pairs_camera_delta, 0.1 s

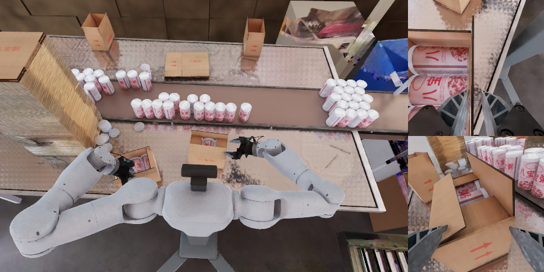R 132 60 1203, -81 -4 58, 46 -66 59, 82. L -340 195 1077, 35 39 85, 34 79 -50, 15. Camera 1222, 2 -50 -86

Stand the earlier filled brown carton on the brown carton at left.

R: position x=+0 y=+0 z=+0 rotation rx=+0.0 ry=+0.1 rz=+0.0 grip=-1 | L: position x=+1 y=+2 z=+3 rotation rx=+0.6 ry=+0.4 rz=-0.2 grip=+2
